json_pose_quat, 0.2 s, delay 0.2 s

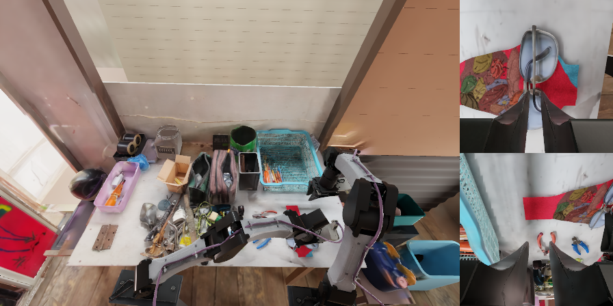R 375 -314 133, -7 -1 -100, -99 -11 7, 25. L 214 -279 38, 11 -55 -83, -99 -9 -7, 14. Camera -102 30 885, 68 3 -73, 8 -100 3
{"right": {"position": [0.375, -0.314, 0.133], "rotation": [0.028, 0.744, -0.667, -0.024], "gripper": 0.025}, "left": {"position": [0.214, -0.279, 0.038], "rotation": [0.172, 0.697, -0.654, 0.239], "gripper": 0.014}}

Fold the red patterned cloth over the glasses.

{"right": {"position": [0.377, -0.307, 0.118], "rotation": [0.020, 0.745, -0.667, -0.017], "gripper": 0.026}, "left": {"position": [0.216, -0.281, 0.086], "rotation": [0.188, 0.686, -0.648, 0.271]}}
